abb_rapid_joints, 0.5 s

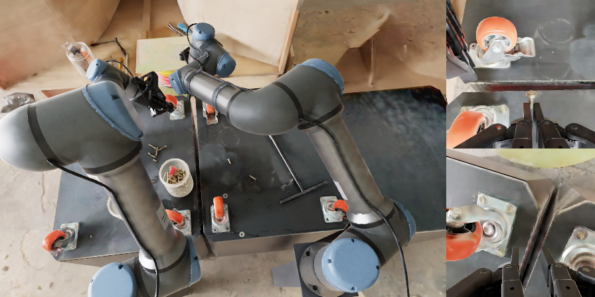R joints -58 -148 -61 -60 107 12, 716 89 73, -14 25 -96, 29 -92 -28, 25. L joints -73 -124 -102 -58 55 110, 620 172 134, -1 -61 -80, -100 0 0, 5. Camera -16 11 1074, 43 -3 -90, -10 -100 -2
T_ROB_R: MoveAbsJ [-58.4,-147.8,-61.3,-60.2,106.7,12.5], vmax, fine, tool0;
T_ROB_R: g_MoveTo 24.7;
T_ROB_L: MoveAbsJ [-73.0,-123.7,-101.6,-57.7,54.5,110.4], vmax, fine, tool0;
T_ROB_L: g_MoveTo 4.6;

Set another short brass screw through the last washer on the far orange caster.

T_ROB_R: MoveAbsJ [-60.2,-137.9,-83.3,-33.8,130.7,29.5], vmax, fine, tool0;
T_ROB_R: g_MoveTo 24.5;
T_ROB_L: g_MoveTo 0.0;
